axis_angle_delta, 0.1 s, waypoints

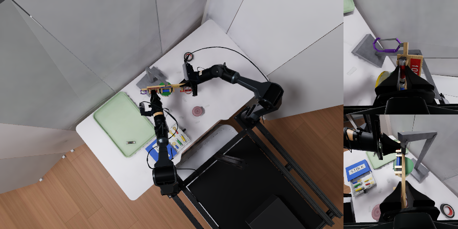R 377 -97 233, 39 64 -67, 85 -53 -2, 9. L 447 47 216, 86 -43 -28, 21 -21 95, 13. Camera 179 144 1284, 10 -9 -99, -65 -76 0

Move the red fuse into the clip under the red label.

right position: 0.3 0.0 0.1; rotation: -0.49 -0.81 0.33 1.5; gripper: 0.0
left position: 0.8 -0.4 -0.4; rotation: -0.05 0.00 -1.00 6.0; gripper: 0.0
